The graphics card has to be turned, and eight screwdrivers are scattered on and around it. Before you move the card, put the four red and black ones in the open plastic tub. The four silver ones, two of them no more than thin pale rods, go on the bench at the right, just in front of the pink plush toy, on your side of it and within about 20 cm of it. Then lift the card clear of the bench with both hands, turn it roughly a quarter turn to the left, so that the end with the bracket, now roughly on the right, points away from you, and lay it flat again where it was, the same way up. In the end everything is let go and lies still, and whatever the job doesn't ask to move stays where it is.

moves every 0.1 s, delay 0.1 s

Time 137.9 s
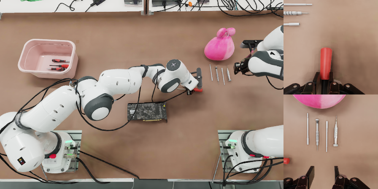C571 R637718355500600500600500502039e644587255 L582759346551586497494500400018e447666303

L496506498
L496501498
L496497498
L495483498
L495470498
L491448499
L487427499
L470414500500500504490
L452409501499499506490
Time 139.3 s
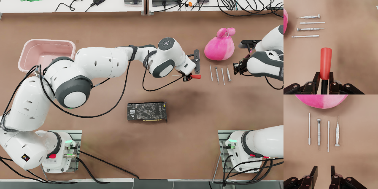C571 R634718355501600500600499502026e644587255 L566724355551586499494502400018e431633308

R454506493 L377485502499499506490
R452507491 L378487501500499506490
R453507489499501503500 L379487502501499506490
R454507488499501504500 L380487502501498506490
R455507487499501504500 L381487502501498506490
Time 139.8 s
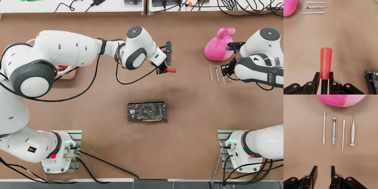C571 R618720353502600501600498503026e642587257 L529720362547588497492500400018e409613308

R455506486499501504500 L381487502502498506490
R455506485499501504500 L382489502502497507490
R456506483499500504500 L382490501501497508490
R456506483499500504500 L382491500501497509490
R457506481499501503500 L383491499501498509490
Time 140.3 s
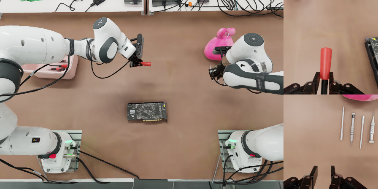C571 R602722348500600501600500504026e640587258 L493716371546589498492502400018e392600299

R458507480499501503500 L384491499501497508490
R458507478499501503500 L385491499500497508490
R458506478499501504500 L386491499500497508490
R460506476499501504500 L388490500500497507490
R461506475498501504500 L391489499500496506490
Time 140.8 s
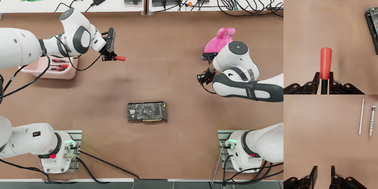C571 R587725341498600501600502505026e638587260 L455713378540592500491503400018e385593287

R462506474498501504500 L393489499500496505490
R463506473499501503500 L395489498499496505490
R464506472499501503500 L397488497499496504490
R464506470499501503500 L398488497499497504490
R466506469498501503500 L398488498499498505490
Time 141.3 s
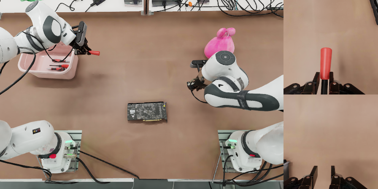C571 R573727331496600501600504506026e635587260 L418710386536593502493505400018e381591281

R467506468498501503500 L400487500499498505490
R469506467498501503500 L403488502498498504490
R469506467498501503500 L406491503498498503490
R470506465498501503500 L417505503498498502490
R471505465498501503500 L427518502497499501490
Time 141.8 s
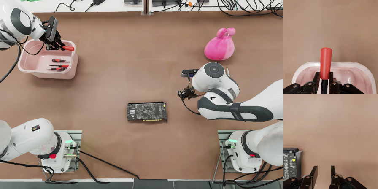C571 R561729319494600501600506508026e633587260 L381707391531595504493506400018e374592283

R472505464498501503500 L446536499497499500490
R473505464499501503500 L460549497497499500490
R473506464499501503500 L476562496
R474507464498501503500 L487569494
R475509464498501502500 L493564492
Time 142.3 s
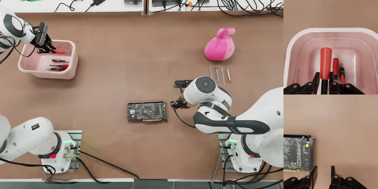C571 R550731306492600501599508509026e630587260 L363724394531595503493506400018e365597294

R474511465498502502500 L495557489
R474513465498502502500 L496542488
R473515467 L495530488
R475519471 L495517488
R477523475 L494510489
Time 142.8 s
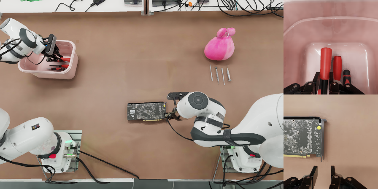C571 R541736292490599501599510508026e625588262 L363746395532595503493505400018e359606305

R483523483 L493504489
R488522490 L493502489
R492515497 L493499489
R495508502 L493497489
R497502505 L493495490
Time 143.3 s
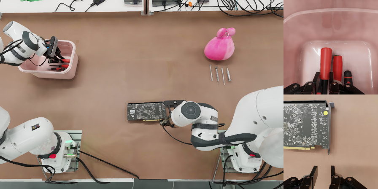C571 R537743285490599500599510508026e618591270 L363750395532595503493505400018e358608307

R498499506 L493494490
R499498506 L494494490
R500499505 L497494490
R501499504 L499494491
R502500503 L501495491
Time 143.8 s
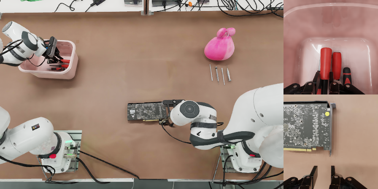C571 R536743286489599499599511507026e617591272 L361750394531595503494505400018e358607307

R502500502 L501496493
R502500501 L501498496
hold
hold
L500502501
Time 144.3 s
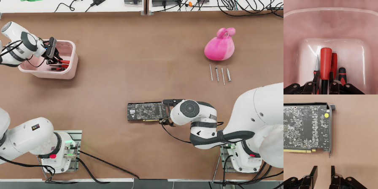C571 R536743286489599499599511507026e617591272 L362748392530595502494504400018e359605305

L500502501
L500502501
L500502501
L500502501
L500502501
L500502501
L500501501
L500501501
L500501501
L500501502
hold
L500500502
L500500502
L500500502
L500500502500500499515
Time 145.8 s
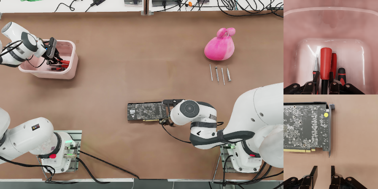C571 R536743286490599499599510507026e617591272 L362749391531595502494504400018e359606305

L500500502500500499515
L500500502500500499515
L500500501500500500508
hold
hold
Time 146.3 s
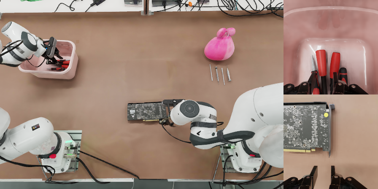C571 R536743286490599499599510507026e617591272 L361749392531595502495504400033e359606305

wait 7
L500495499
L500490499
L500475499
L500461499
L500440498
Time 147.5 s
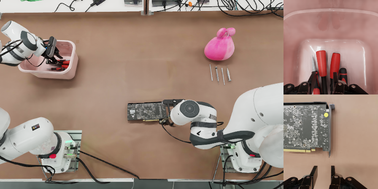C571 R536743286490599499599510507026e617591272 L362747393531595502494504400033e360605304

L500425497
L506420491500500501511
L512423486500500501511
L526439476501501501511
L539455468501502501500
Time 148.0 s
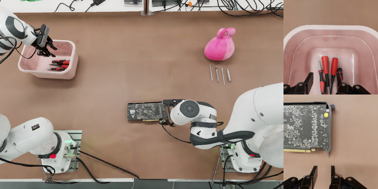C571 R536743286490599499599510507026e617591272 L364722392531595501494503400043e366597293

L558478456502505502500
L573493447502507501500
L582504441503510501500
L583509440504511502500
L580512440505513503500
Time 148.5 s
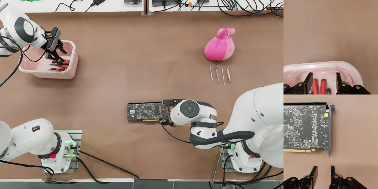C571 R536743286490599499599510507026e617591272 L387715378530595496482501402044e377591279

L578512441506514503500
L576512442507515503500
L575512443507516503500
L574512444508517503500
L574512445508517502500
